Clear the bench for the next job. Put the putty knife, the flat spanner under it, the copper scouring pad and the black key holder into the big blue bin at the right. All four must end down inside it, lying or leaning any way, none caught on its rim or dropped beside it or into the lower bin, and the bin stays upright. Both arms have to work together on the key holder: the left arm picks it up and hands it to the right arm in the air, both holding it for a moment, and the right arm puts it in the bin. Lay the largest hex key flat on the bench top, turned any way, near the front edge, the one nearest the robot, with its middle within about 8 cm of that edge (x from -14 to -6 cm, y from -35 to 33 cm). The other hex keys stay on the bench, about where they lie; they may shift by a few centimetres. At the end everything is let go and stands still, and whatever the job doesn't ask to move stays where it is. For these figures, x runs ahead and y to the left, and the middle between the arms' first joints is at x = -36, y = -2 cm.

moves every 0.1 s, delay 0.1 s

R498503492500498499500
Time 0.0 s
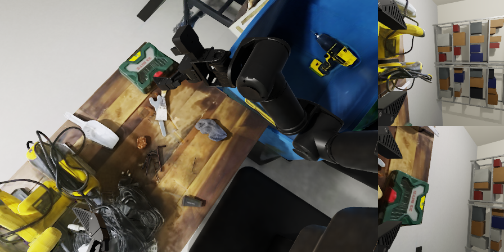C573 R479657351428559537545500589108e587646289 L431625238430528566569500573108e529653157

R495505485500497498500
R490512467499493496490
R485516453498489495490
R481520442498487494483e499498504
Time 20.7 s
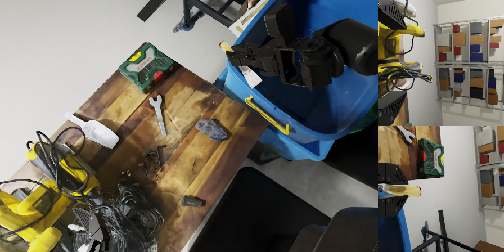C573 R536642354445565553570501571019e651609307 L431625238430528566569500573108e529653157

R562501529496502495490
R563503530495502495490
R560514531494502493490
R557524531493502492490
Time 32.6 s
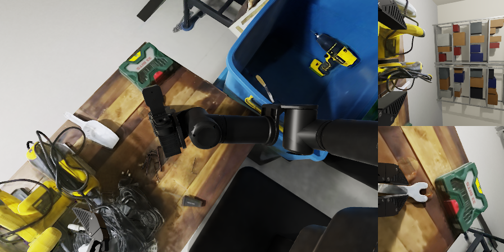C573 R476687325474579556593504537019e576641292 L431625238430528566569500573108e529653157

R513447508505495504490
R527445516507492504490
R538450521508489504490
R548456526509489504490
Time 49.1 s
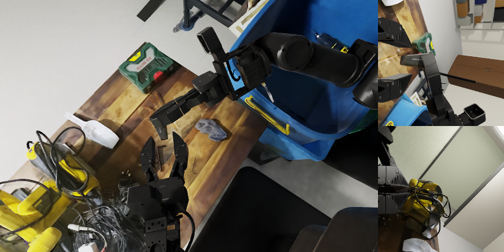C573 R482628293415517450478574564011e621624318 L487635285487539591597486520052e494640148

R506501505502501498490 L482510459502490504500
R513501511503503497490 L472497458502487505500
R527501525506506495490 L464489459502485507500
R538503536508509492490 L463489459503485507500e522484463
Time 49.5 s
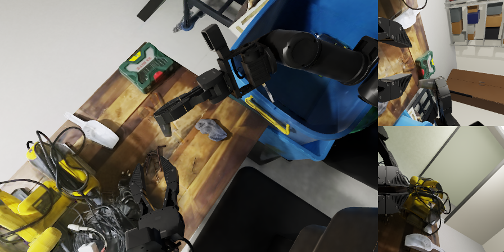C573 R486628297414521453482573566011e625621318 L478636269470535589593491535052e501635129

R543504541509510491490 L468491463503486506500e523486468
R544504540509509491490 L471494466502487505500
R545506542509510490490 L477494473501490504500
R546504544509511490490e525497482 L481496477501492503500
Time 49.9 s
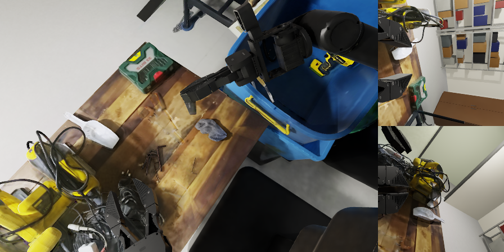C573 R502629313412536468500565576011e639612316 L465632255451528582586498552052e508629117

R548503545509511490490e521501480 L487496485501495502500
R549501547510512490490 L493499491500497501500
R550502548511512490490 L497498496
R551503546511512489490 L499499498
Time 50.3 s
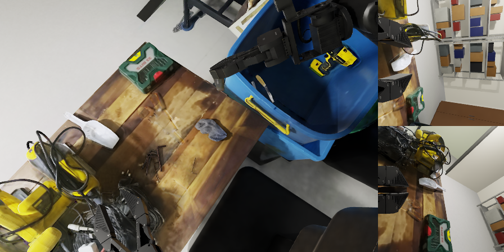C573 R521631331416552488521553582011e648611309 L460631250445526579582499557052e512627113

R552506545511514488490
R553508543511514488490
R554511540512514487490 Le494495498
R554512539513515486490 Le493494498
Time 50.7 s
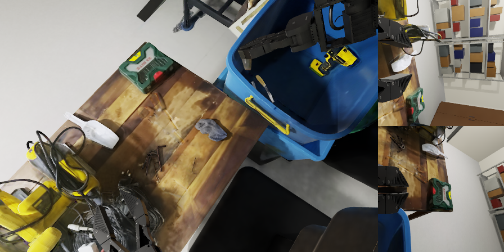C573 R545635352428567516548531582011e655610302 L460630249444526579582500558052e511626113

R554518533512514486490
R554524529511514485490 L500502500
R551535519507512485490
R546544509502509485490e513494481
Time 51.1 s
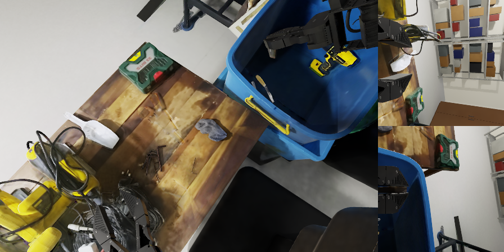C573 R564643364446575538566509575011e658610296 L460630249445526579582500557052e510625112

R538554496496505486490e512490487
R533560487492503487490 Le494495499
R528563483489502489490 Le493494498
R526563483489502490490
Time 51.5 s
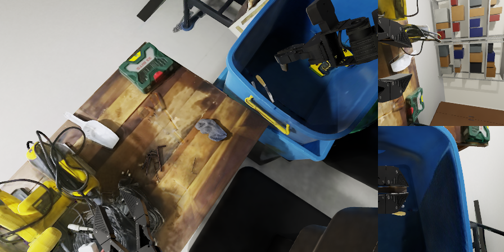C573 R581668362466587536572500569011e662608291 L460631249445526579582500558052e509624112

R521564484490502491490
R518565484490502492490
R513567486491502493490
R510567489492502493490
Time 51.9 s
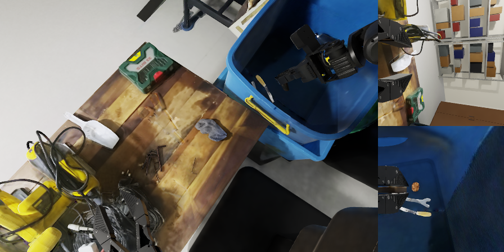C573 R588690357476594526574500567011e660610292 L460631249445526579582500557052e508623112

R504567491493503494490
R501567494494503495490 Le494495499
R498567495495504496490 Le493494499
R497566496495504496490e470531506
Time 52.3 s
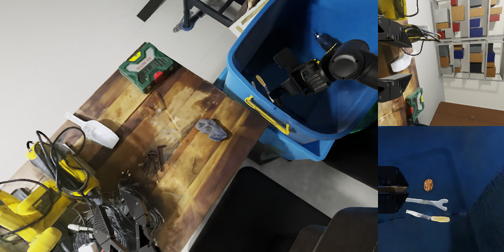C573 R591721354486597517578500563011e652618296 L460631249444526579582500558052e507622112

R495561496496504497490e468531504
R493555497496504498490
R495543498497503498490
R496534499498502498490
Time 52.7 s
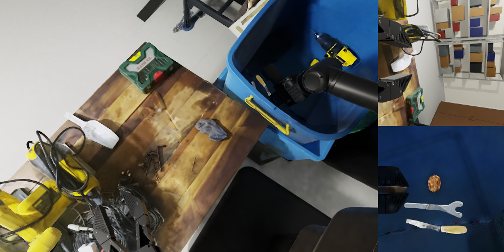C573 R590743352491599512581500558011e641628298 L460631249445526579582500558052e507622111

R496522500
R497514500 Le494495499
R498507502500500500530 Le494494499
R499503501500500500530
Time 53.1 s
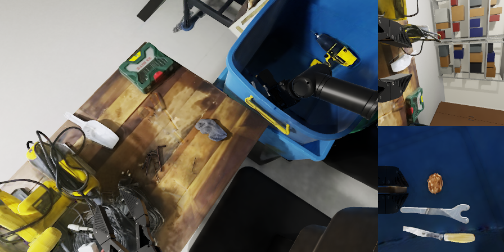C573 R589750352492599511582500558013e636631299 L460631249444526579582499558052e506621111

R500500502500500500525
R500500502500500500510
hold
hold
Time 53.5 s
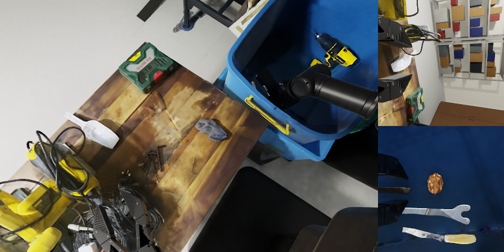C573 R589751352491599511582501557039e636631299 L460631249445526579582500558052e505620111

hold
hold
R501491501
R501482501502499500500
R501462504503497502500
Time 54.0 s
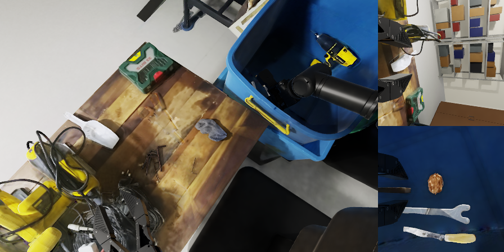C573 R589748352492599511582500558040e637630299 L460631249445526579582500558052e505620111

R502447502504496503500
R504435506505496503500
R504433503505495503500
R504431506506495504500
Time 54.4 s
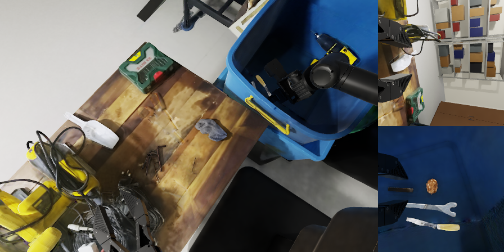C573 R589727353487598516579501562040e649622297 L460631249445526579582500558052e505620111

R503431505505495504500e524480485
R500431508506496504500e518486485
R494430510508497506500
R490432512509497507500
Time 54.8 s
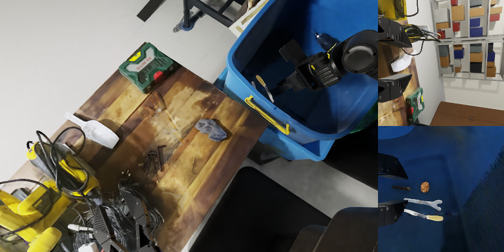C573 R588700355479595522574501567040e657614293 L460631249445526579582500558052e505620111

R488433513509498507500
R483434516510498508500
R479435518511499509500
R475437518512499510500e505490501
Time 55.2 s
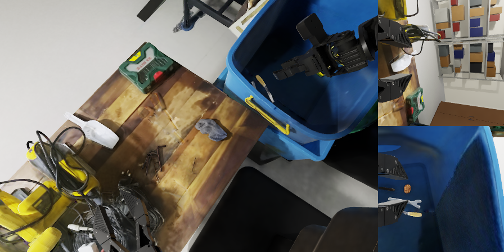C573 R581670361467588534572501569040e661610291 L460631249445526579582500558052e505620111

R472437518512498511500e504490504
R464444509511495510500
R455449504511493511500
R444463492509490510496
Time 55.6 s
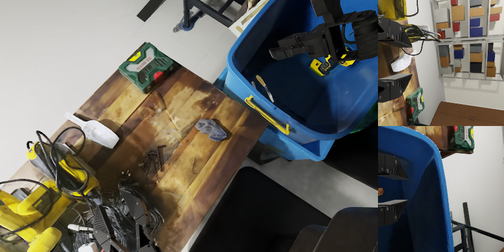C573 R569650365454578543569501573040e661608293 L460631249445526579582500558052e505620111

R439475484507488509500
R436488475505485507494
R435494472505485506495
R436501467504484505494
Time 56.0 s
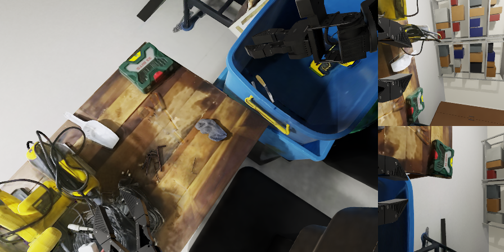C573 R542641357436566540554501584035e655610301 L460631249445526579582500558052e505620111

R437504464502484504495
R442510461501485501500e475500530
R446514460502485499500e472497533
R454516461501486498500
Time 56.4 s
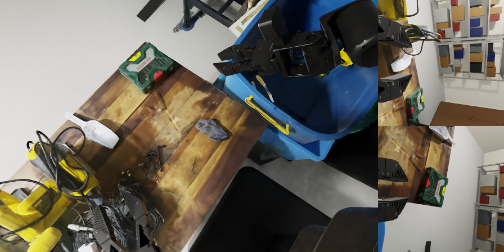C573 R519645342427563527534500594030e646608312 L460631249445526579582500558052e505620111

R462519464500488497500
R471519470500490496500
R477518474500491496500
R481515477500493496500e475503514
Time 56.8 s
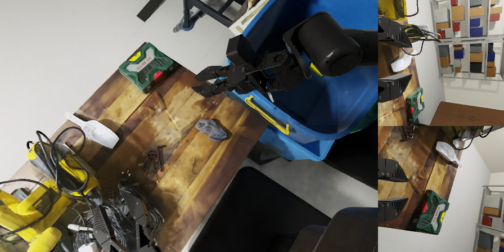C573 R506652329427567515520499598030e635605323 L460631249445526579582500558052e505620111

R482514477500494496500e474514508
R475517470499492496500
R471521465499490495500
R465525458499488494500
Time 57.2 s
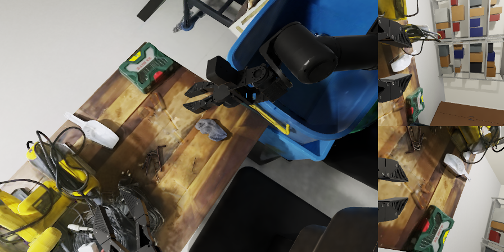C573 R499661317432573507508498600030e622612325 L460631249445526579582500558052e505620111

R462527454499487493500
R463525455499487494500
R466522459499488495500
R473519468499491495504
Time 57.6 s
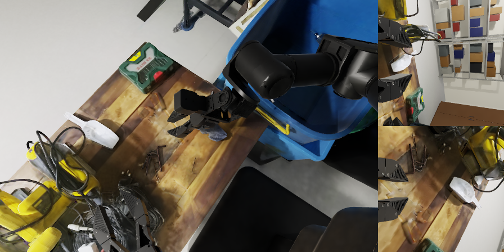C573 R486673300439579495491499600030e602622322 L460631249445526579582500558052e505620111

R479516473499493496500
R486509483500496498500
R491506489500497498500
R495502496
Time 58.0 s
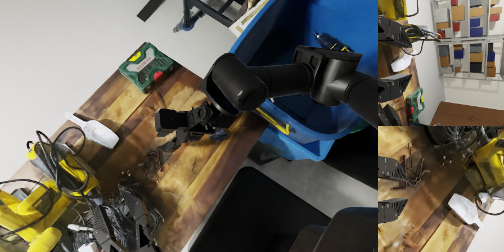C573 R480677293443582491484500599033e592625320 L460631249445526579582500558052e505620111

R498500499
hold
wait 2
R499504499
R499508499
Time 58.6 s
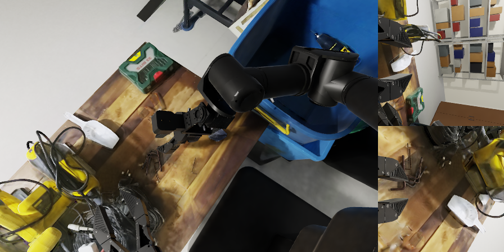C573 R479678292444582490483500599033e590625320 L460631249445526579582500558052e505620111

R499517499
R499523499
R501523499500499499495
R501519499500499500495
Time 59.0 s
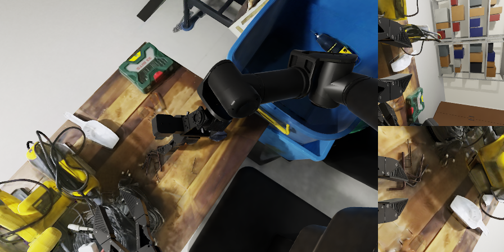C573 R478684292443582490483500599033e591626319 L460631249445526579582500558052e505620111

R500513500
R501510500
R501504500500500499471
R500501500500500500471
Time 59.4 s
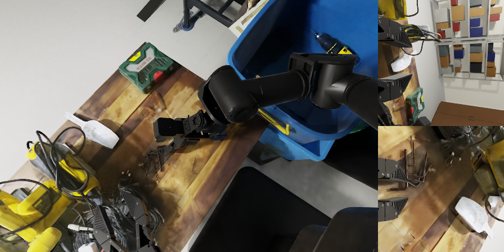C573 R478689292443582490482500598025e592627319 L460631249445526579582500558052e505620111

R500500500500500500480
hold
hold
hold
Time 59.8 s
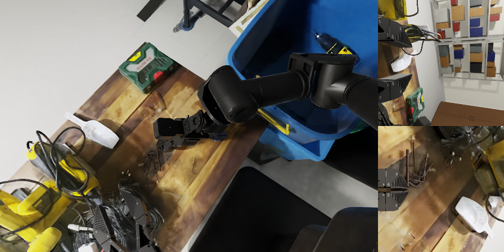C573 R479689292443582490482500598005e592627319 L460631249445526579582500558052e505620111

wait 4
R502493501
R504485501
R504475501
R504471501
R502476502
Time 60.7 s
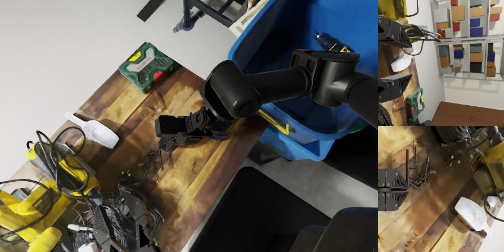C573 R481683292444583490482500598005e592626320 L460631249445526579582500558052e505620111

R500483502
R499492501
R498496501
R499498500
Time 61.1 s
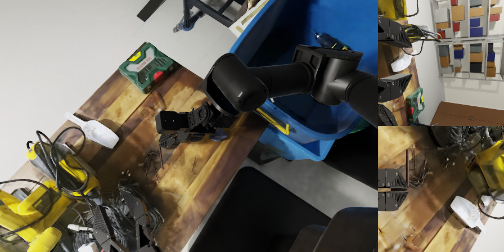C573 R482678292444582490482500598005e592625320 L460631249445526579582500558052e505620111

R499498500
R499498500
R499498500
R499498500
R499498500
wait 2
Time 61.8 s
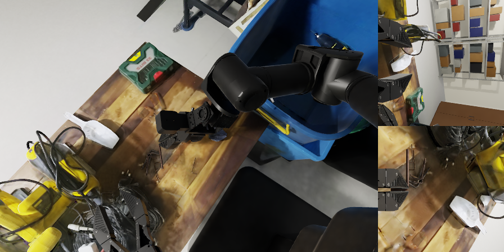C573 R482678293444582490482500598005e593625320 L460631249445526579582500558052e505620111

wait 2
R505500498499502500496
R510500497500503500496
R523501493500506499496
R534501489499509498496
R545502485499511498496
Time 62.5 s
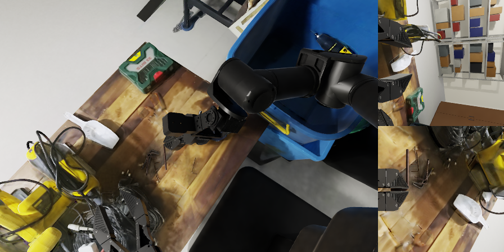C573 R490677291443582495491500600005e600627318 L460631249445526579582500558052e505620111

R550502484499513498496e542506489
R557503481499515498496e549503487
R562504480499516497496
R562509477498514497496
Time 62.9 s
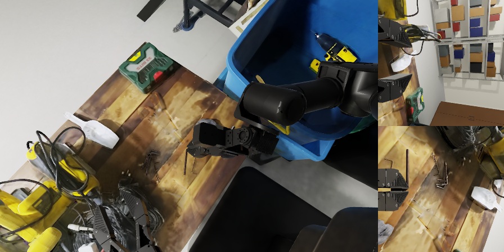C573 R511677286445583508514499599005e616630313 L460631249445526579582500558052e505620111

R558513478498513497496
R540519483499508498496
R524524487499503498496
R513522492
